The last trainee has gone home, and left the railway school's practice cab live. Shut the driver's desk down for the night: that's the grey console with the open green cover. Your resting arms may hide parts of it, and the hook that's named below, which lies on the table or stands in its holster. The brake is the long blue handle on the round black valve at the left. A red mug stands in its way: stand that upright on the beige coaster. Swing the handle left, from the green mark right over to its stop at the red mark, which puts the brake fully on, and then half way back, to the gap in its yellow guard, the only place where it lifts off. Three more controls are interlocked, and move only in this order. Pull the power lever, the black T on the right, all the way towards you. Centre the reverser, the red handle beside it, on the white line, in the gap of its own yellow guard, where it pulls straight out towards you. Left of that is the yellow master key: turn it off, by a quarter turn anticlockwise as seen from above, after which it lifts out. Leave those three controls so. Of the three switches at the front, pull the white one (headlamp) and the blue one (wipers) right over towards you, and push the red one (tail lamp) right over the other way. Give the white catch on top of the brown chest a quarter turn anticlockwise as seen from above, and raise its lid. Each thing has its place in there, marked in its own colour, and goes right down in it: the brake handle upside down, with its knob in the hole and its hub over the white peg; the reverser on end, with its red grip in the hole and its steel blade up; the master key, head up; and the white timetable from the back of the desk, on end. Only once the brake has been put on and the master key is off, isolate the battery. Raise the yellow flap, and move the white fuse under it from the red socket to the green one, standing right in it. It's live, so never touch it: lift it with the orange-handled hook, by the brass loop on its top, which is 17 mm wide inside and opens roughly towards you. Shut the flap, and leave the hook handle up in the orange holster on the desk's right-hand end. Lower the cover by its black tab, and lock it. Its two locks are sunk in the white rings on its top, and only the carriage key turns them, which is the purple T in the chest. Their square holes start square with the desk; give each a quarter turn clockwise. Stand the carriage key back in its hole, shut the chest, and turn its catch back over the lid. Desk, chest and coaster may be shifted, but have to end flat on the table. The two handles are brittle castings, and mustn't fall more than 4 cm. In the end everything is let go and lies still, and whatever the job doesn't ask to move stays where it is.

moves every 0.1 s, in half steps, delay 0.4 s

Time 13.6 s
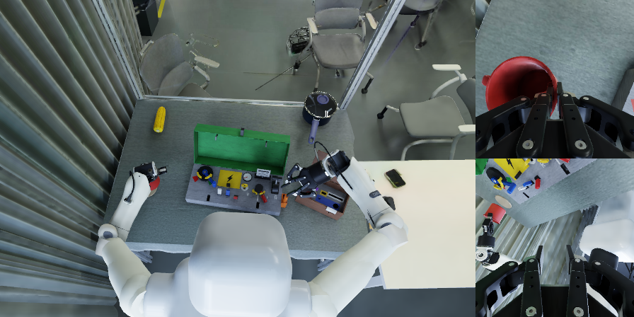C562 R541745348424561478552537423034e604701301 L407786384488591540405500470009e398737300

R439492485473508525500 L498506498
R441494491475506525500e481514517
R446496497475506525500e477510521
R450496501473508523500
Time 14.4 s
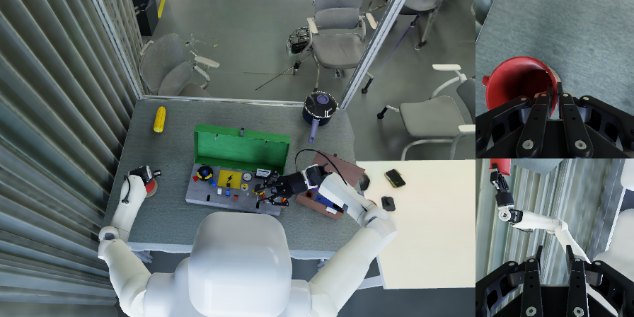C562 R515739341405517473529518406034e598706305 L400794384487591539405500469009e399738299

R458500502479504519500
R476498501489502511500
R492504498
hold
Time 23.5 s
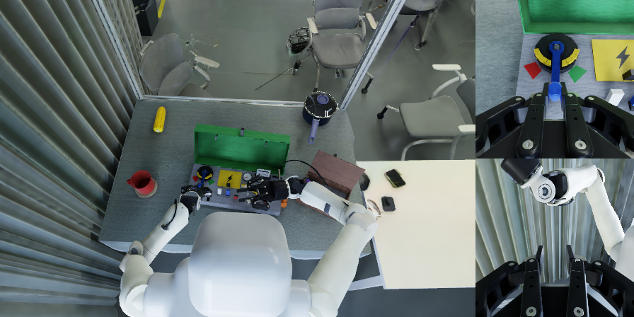C562 R500738342403486480520498402034e590714310 L459797375509576564401500513018e414754288

L502450500
L500434502504502500490
L496434500506504498490
L499440490512512491490
L505444482519520485490
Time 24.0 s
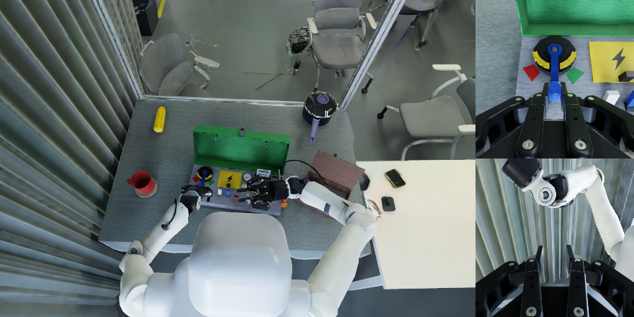C562 R500738342403486480520498402034e590714310 L460793374510577564401502514018e414754288

L505456474519522483490
L504460472519522483490
L504462472519522481490
L504464470519522481490
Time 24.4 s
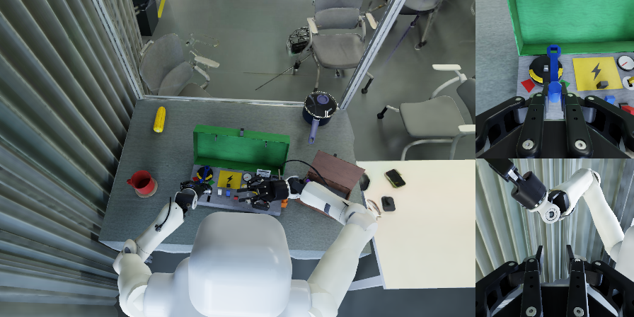C562 R500738342403486480520498402034e590714310 L463780373521571568403506523018e409751288

L504468470519522483490
L506470470519522483490
L504474470517522483490
L504476470517522483490
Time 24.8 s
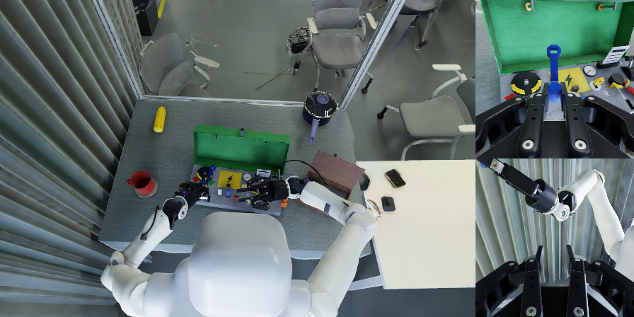C562 R500738342403486480520498402034e590714310 L467770367544555571411516543018e401751279

L504478472519522483490
L504480472519524483490
L504482472517522483490
L505484474517522483490e495498486
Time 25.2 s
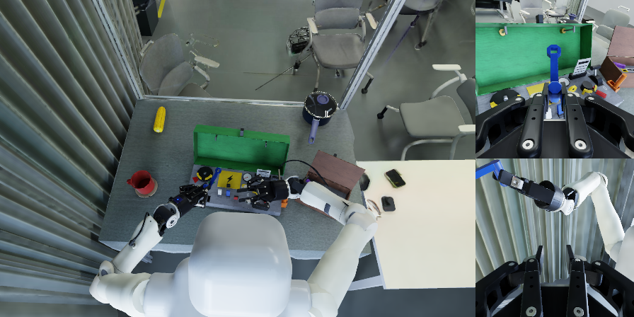C562 R500738342403486480520498402034e590714310 L471762360564536568424520561018e395748271

L507484474519522483490
L507484476519522483490
L509484474519522483490
L511482473519522483490
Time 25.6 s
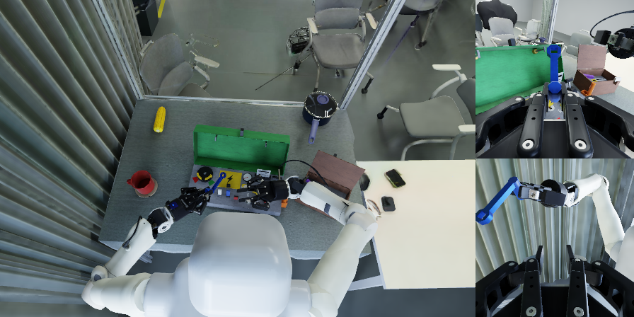C562 R500738342403486480520498402034e590714310 L474755353580516558440520578018e392746267

L513482473519524483490e489488527
L513480475519524483490e488484537
L511484475519522487490
L511484477519520485490
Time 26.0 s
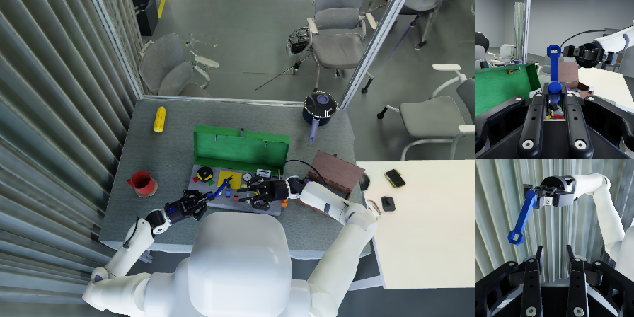C562 R500738342403486480520498402034e590714310 L477750346590495542459515590018e392747267

L505492490510512491490e494488528
L498502504e491488517
L494504508
L496506506
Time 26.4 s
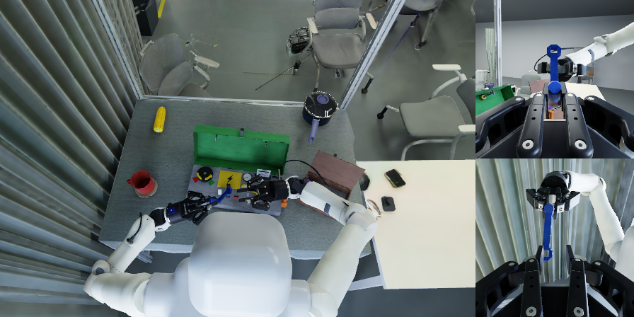C562 R500738342403486480520498402034e590714310 L481745339594477523477506597018e392746272

L496504506
L496504506
L496504504
L498502502
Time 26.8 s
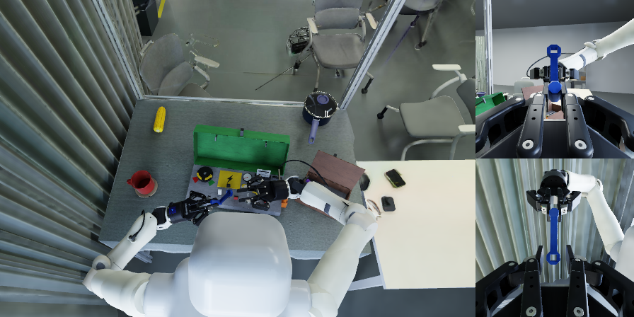C562 R500738342403486480520498402034e590714310 L482744338595474519482504598018e392745275

L498502502
hold
hold
hold
hold
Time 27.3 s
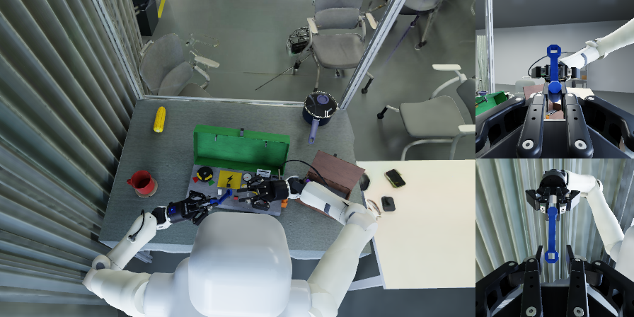C562 R500738342403486480520498402034e589715310 L481744338595475520481504598018e392745275

R480500499498498508500
R464500500499496516500
R466504498499494516500
R472502498498496508500
R476498497498498504500e481492517
R480496497498500504500e483486517
R482498497500498502500
R488498497
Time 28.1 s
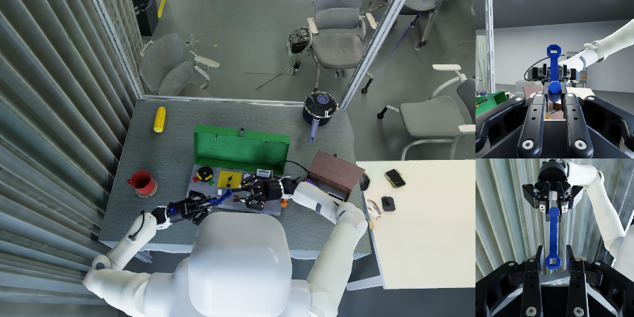C562 R494738342405477477523499403034e584718312 L481744339595475520481504598018e392745275

R490498497
R490496499
R486494495
R488496497e493486510
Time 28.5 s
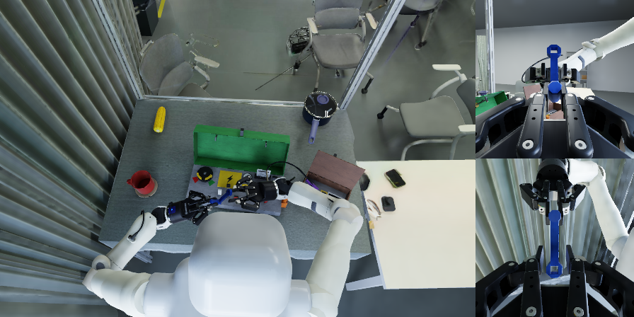C562 R490737341406475477524499403034e581717315 L481744339595475520481504598018e392745275

R494498498500500502467e493486510
R498498498500500500466
R500498498500500500479
R500498498500500500489
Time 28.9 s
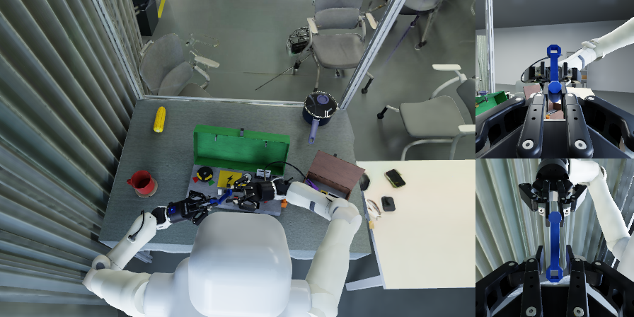C562 R488737341406475477524498403034e580717315 L481744339595475520481504598018e392745275

R500500498500500500489
R500500498500500500489
hold
hold
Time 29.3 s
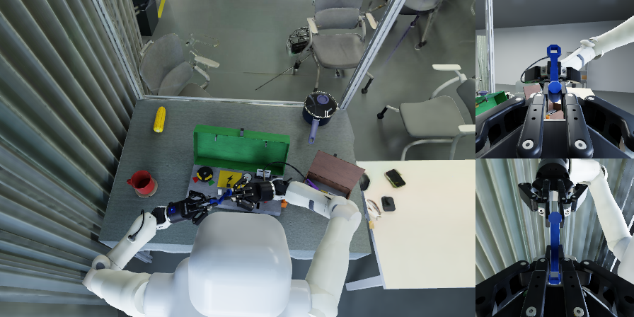C562 R488737341406474478524498403012e579715316 L481744339595475519481504598018e392744275

hold
hold
L500500500500498500524
L500500500500498500524
L500498500500500500520
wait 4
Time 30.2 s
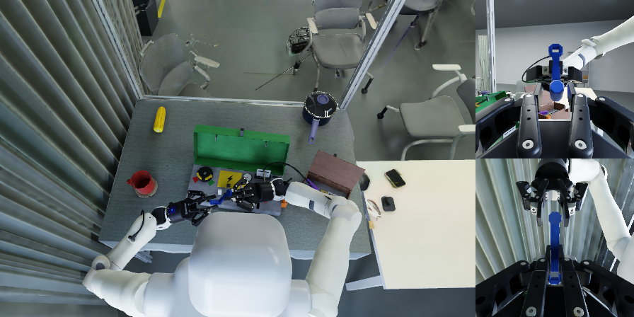C562 R488737340406474477524499403012e580715316 L481745339595475520480504598039e391744275

L468508494
L435518487
R524506505501502484490 L436534495493492510500
R547510510502504468490 L452534505485484519500
R563506515504508462490 L471528514481480521500e456446494
R563506511504508462490 L483526519481478523500e460448504
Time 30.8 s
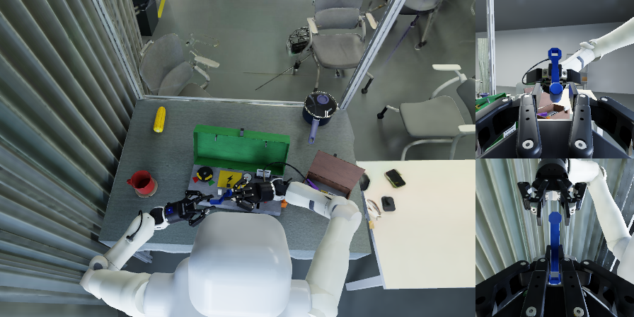C562 R488737340406474477524499403012e580714316 L477744338594473520480503598041e389742274

R563506511504506462490 L489526519481480525500
R561506511504506462490e535430486 L491522519479480523500
R561506513504506464490e531430484 L491524519479478523500
R561506513504506462490 L491524519481478523500
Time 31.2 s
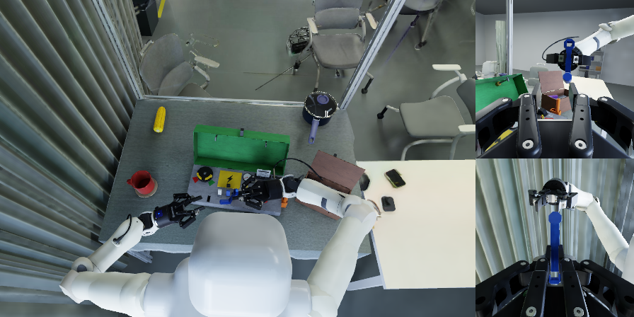C562 R496739342402497481520494402012e588706314 L468751340593488534467511594041e380733272

R563508511504508462490 L491522519481478521500
R563506511504508464490 L491520521481478521500
R565510513502508462490 L491520523481478521500
R565510513502506462490 L491518523481478521500
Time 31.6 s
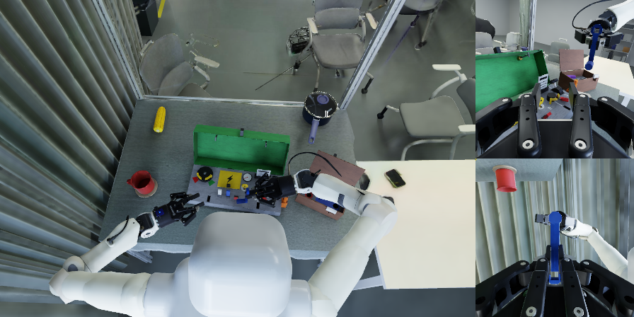C562 R509742344404525485514491401012e595693311 L466756345587510549450517585041e377727271

R565512513502506464490 L493516522481478521500
R567516512502508464490 L495516522481478521500
R569518512500510462490e498452492 L497516522483478521500
R571518514500510462490e492452496 L497516522483480521500
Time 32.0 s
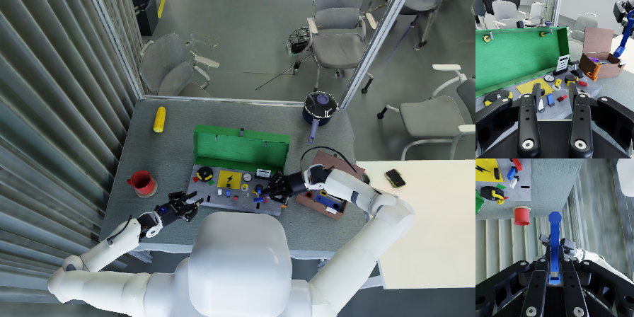C562 R522746346415551490505490401012e600683307 L463761350573532560433518572041e376727272

R571522516500508462490 L497516522481480521500
R573526516498510464490 L495516524483478521500
R575528518496512464490 L497514526483478521500
R577530518496512462490 L497516526483478521500
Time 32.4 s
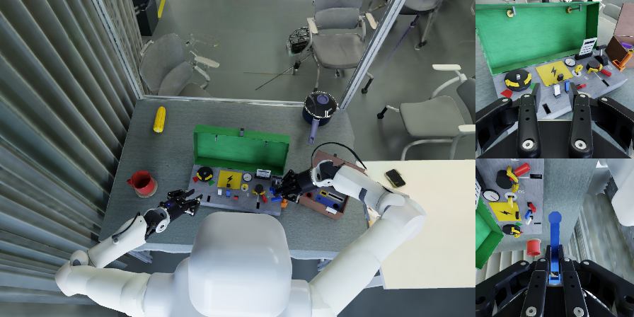C562 R536750348432573494496489401012e600675305 L460766354555553565419515557041e380730277

R579534518498512462490 L497514526483480521500
R581536518496514464490 L497516524483480521500
R583540516494514464490 L501506518493488510500e534514528
R585542515494514464490 L506498508e518520501
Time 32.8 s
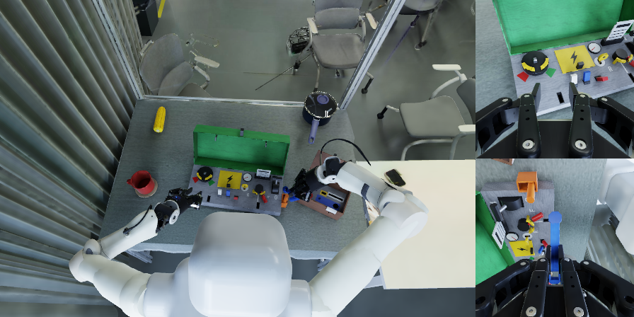C562 R552756351454589496486489402012e598670305 L458771359534570563409508540041e386733287

R585546515494514464490
R585546515494514464490
R583548514492516466490e512568505
R585550511492518466490e501566512 Le509518489
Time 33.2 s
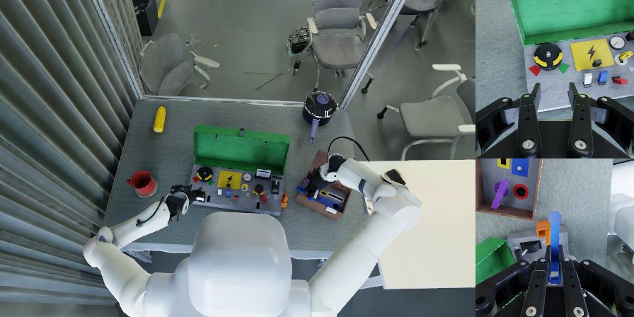C562 R569764355479598497473491404012e595670308 L457773362519578560404501529041e392735296

R577562508492516470490 Le511520487
R571570510494514470490 L500504498
R544578504495508480490
R520582499497502490490e486586505
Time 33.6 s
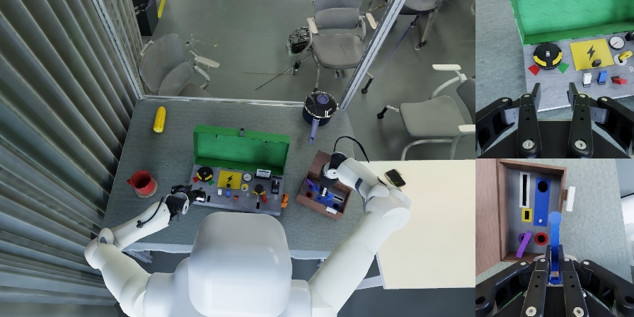C562 R588772359506600493462496408012e594679311 L457773362519578560404501529041e393736295

R504570496e498578494 Le511518489
R497560488 Le513520487
R500532492 L502502498
R498510496
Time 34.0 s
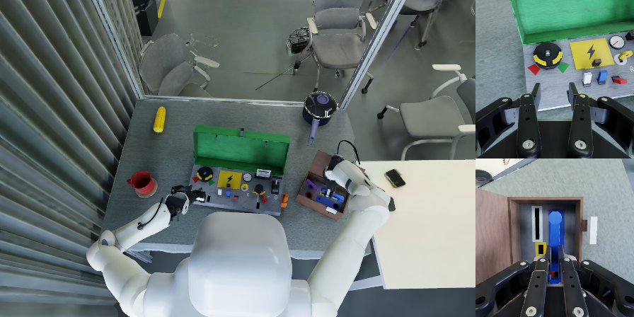C562 R600785361523597489454501411012e589691316 L457773362519578559404501529041e394738294

hold
hold
hold
hold
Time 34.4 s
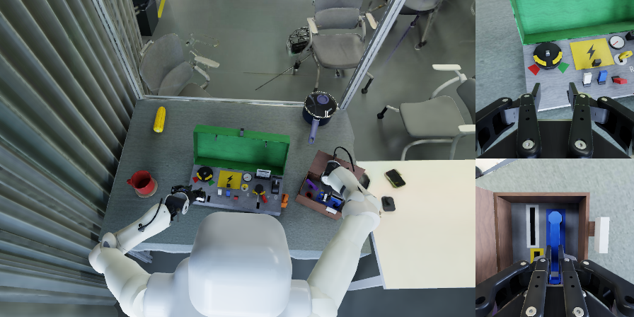C562 R600795360523597489454501411012e588701315 L457773362519578559404501529041e395740292

hold
hold
hold
R502504500496502498490
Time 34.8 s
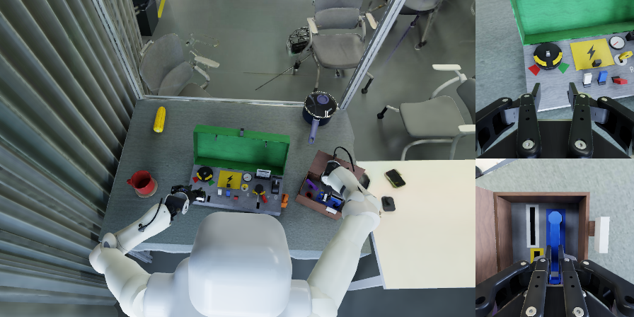C562 R600794360523597489454501411012e588701315 L457773362519578560404501529041e395740292

R502506500492502496490
R498512498494500496490
R498516498
R500516498e500530492
R500516498e499532490
R500520494
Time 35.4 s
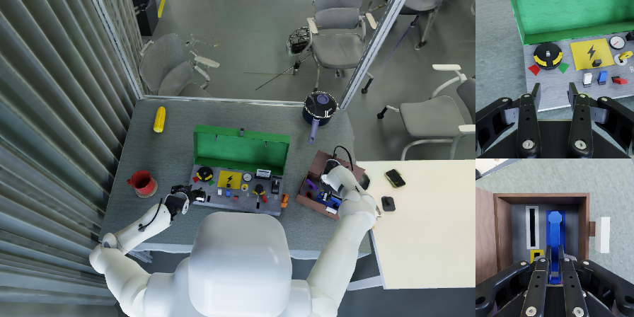C562 R600795361524596486453498412012e586703316 L457773362519578560404501529041e395740292

R502516496
R498512500
R498514500
R498516498
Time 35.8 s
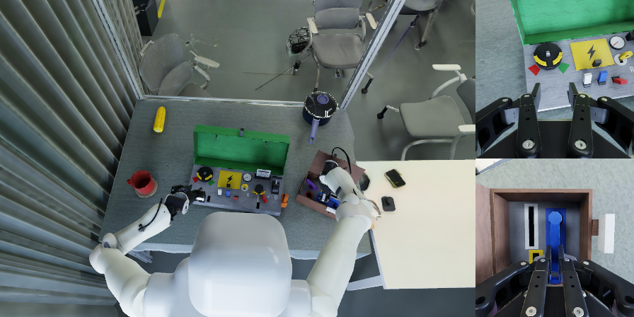C562 R600798361525596485453499411012e585708316 L457773362519578560404501529041e395740292

R498514498
R500514498e492524496
R500514498e490526497
R498514496
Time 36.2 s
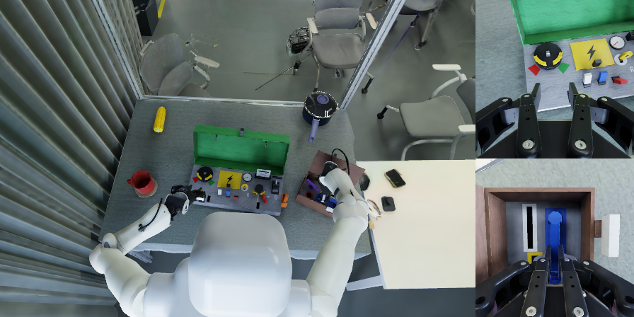C562 R600800360525596485453498412012e584710316 L457773362519578560404501529041e395740292

R498514498
R498516500
R498514500
R500508498
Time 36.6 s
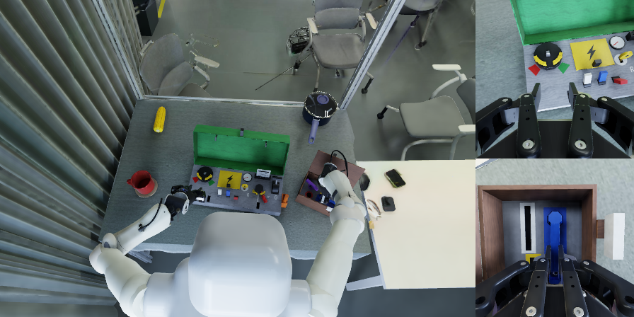C562 R600803360525596485453498412012e583713315 L457773362519578560404501529041e395740292

hold
hold
hold
R500502498500500500514
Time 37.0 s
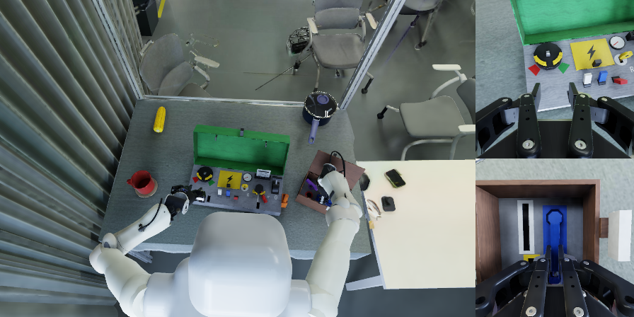C562 R600805361525596485453498412012e581716316 L457773362519578560404501529041e395740292

R500500500500500500506
hold
hold
hold
hold
